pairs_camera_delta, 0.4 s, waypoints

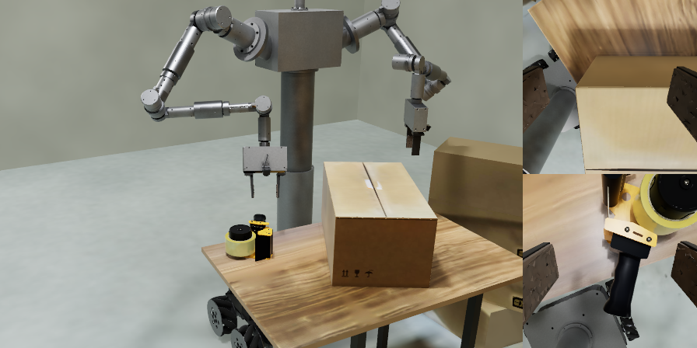R 13 69 1788, 1 100 -5, -99 1 -12, 78. L 535 -92 1856, 2 94 34, -4 34 -94, 78. Base. Camera 844, 0 -94 -34

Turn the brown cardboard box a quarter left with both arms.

R: position x=+58 y=-51 z=-49 rotation rx=+4.2 ry=-26.8 rz=-6.0 grip=+1 | L: position x=+4 y=+25 z=-23 rotation rx=+0.1 ry=-1.2 rz=+3.3 | base forward=+0 left=+0 turn_left=+0.0
